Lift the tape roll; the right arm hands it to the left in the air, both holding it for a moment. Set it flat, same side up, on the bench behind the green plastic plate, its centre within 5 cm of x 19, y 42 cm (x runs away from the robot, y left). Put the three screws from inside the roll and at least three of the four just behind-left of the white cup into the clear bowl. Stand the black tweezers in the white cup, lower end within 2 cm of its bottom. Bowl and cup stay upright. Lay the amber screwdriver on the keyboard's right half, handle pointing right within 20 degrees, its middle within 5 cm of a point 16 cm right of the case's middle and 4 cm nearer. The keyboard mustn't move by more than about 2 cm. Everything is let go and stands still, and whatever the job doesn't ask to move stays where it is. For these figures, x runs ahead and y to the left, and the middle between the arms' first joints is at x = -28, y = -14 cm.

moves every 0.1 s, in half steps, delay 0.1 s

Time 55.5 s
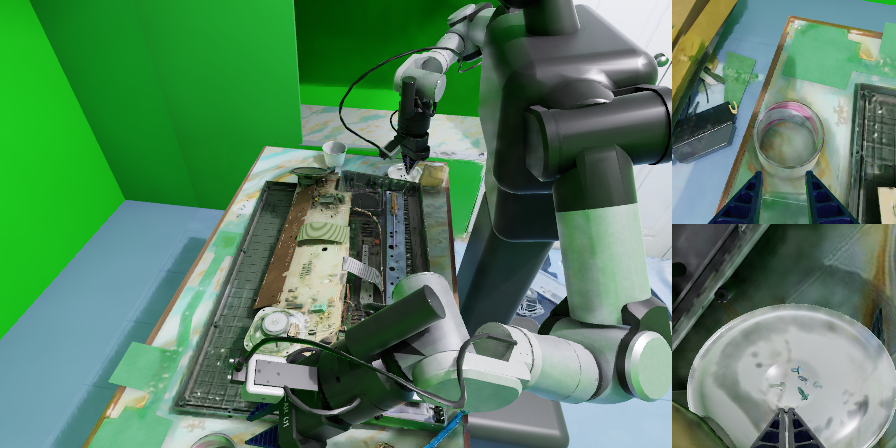C543 R557670494500600500441500581004e595581538 L471633299422562492490500600027e584611314

R496500500
R496498500
R496498500
R496498500
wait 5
R500500500500500500514
R500500500500500500514
R500498500500500500510
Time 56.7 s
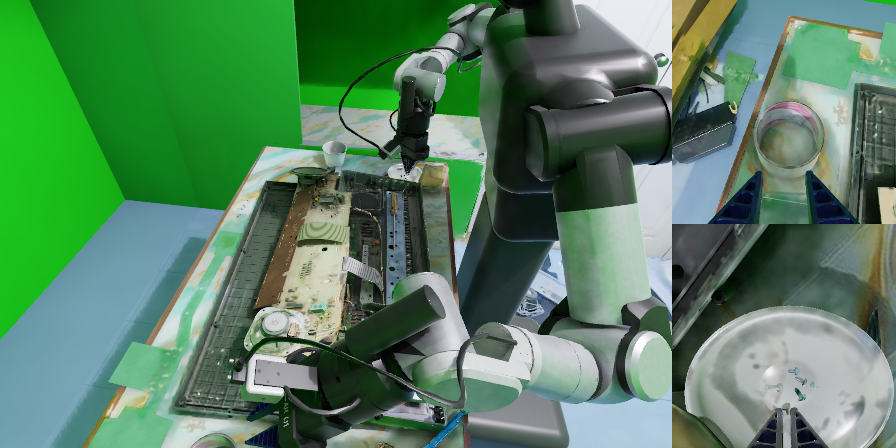C543 R557670494500600500441500580011e594581538 L471633299422562492490500600027e584611314

hold
R497482512
R497466523
R491474547500492502500
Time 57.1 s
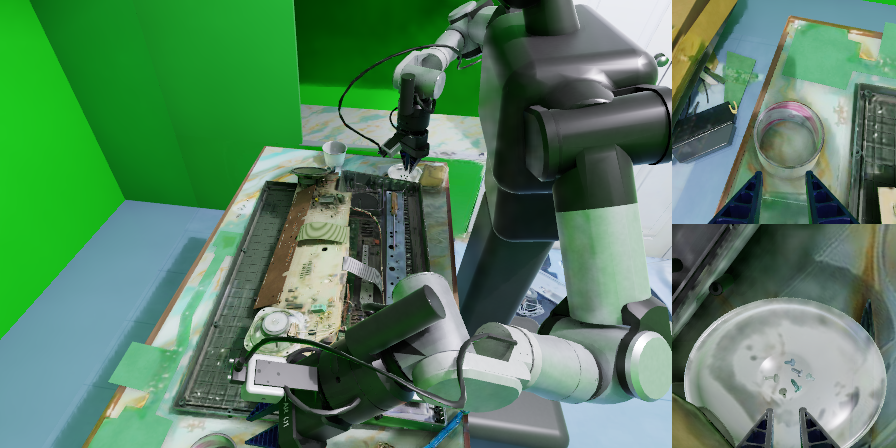C543 R557668496501600500441500581017e595578539 L471633299422562492490500600027e584611314

R489490566500484502500
R494502567502488500507
R494508553500492498507
R499506528
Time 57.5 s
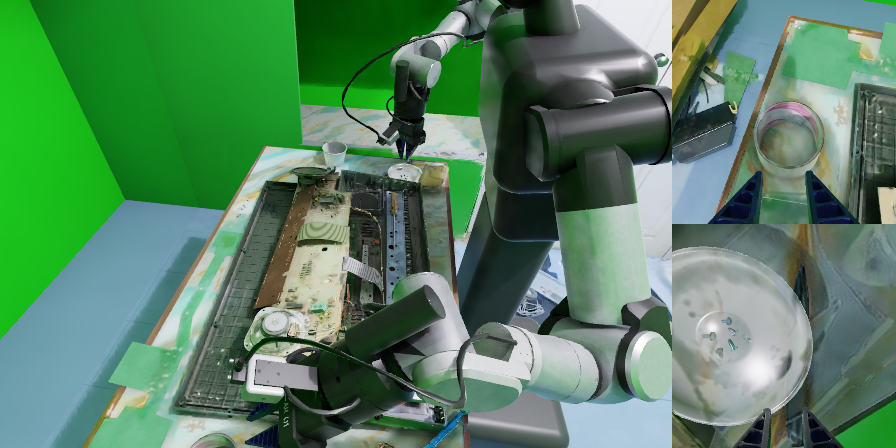C543 R555666507500600500433500574021e598568541 L471633299422562492490500600027e584611314

R501502512
hold
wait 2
R515502510500502500500
R530506519500506500500
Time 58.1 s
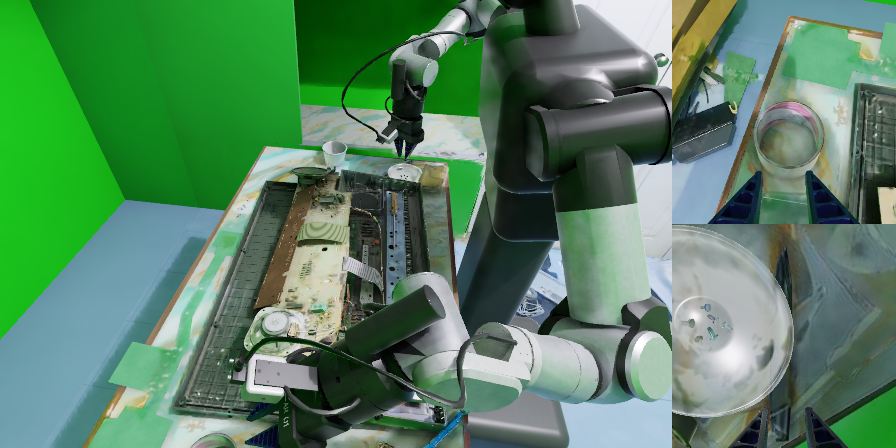C543 R555666510500600499433500574023e599566541 L471633299422562492490500600027e584611314

R528516515
R515526506
R506532501
R504532500
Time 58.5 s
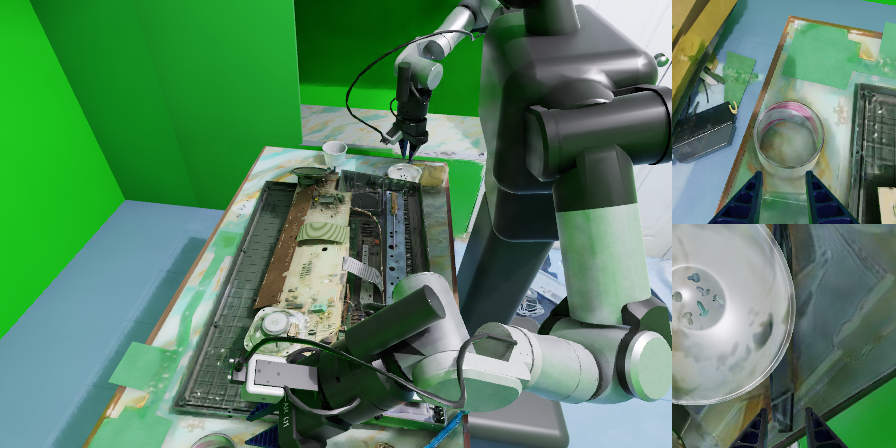C543 R559670513500600500435500576023e601564541 L471633299422562492490500600027e584611314

R504520500500502500477
R504508500500502500477
R502502500500500500490
R502502498500500500491
